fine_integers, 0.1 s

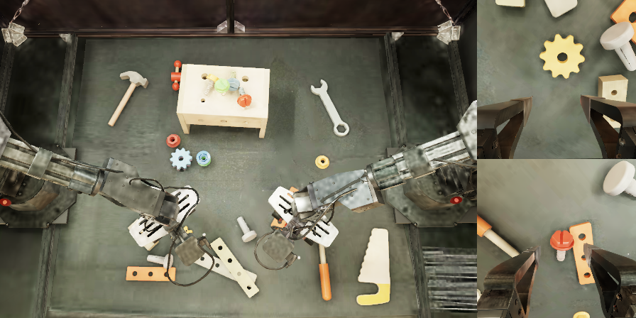R -104 -140 45, -12 10 -99, 63 77 0, 53. L -85 135 44, 0 0 -100, -63 78 0, 54. Camera -221 -16 932, 30 0 -95, 0 -100 0
-10350,-13972,4462,-10078,-28176,-746,5339,-8500,13544,4425,-10447,29591,1,5370

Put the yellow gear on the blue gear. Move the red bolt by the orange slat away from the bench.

-10351,-13970,4468,-10065,-28198,-728,5460,-9694,12978,4675,-9649,29858,-141,5460
